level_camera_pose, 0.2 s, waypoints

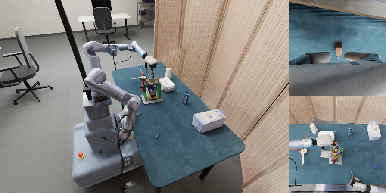R -102 839 758, 48 82 31, -53 -1 85, 24, tips -8 109 109, -24 132 133, -28 82 82, -48 88 81, -64 89 70. L 32 610 1037, -10 96 -28, 57 -17 -80, 54, tips -16 98 117, -2 143 137, 8 89 66, 27 85 67, 45 85 61. Camera 873, -1 65 76, 100 1 0
R474710440548582531447499585024t500500500i500500500m500500500r500500500l500500500 L508652509490596472557483420054t500500500i500500500m500500500r500500500l500500500

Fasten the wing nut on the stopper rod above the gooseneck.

R474710440548582531447499585030 L508652510490596472557483420061t500501499
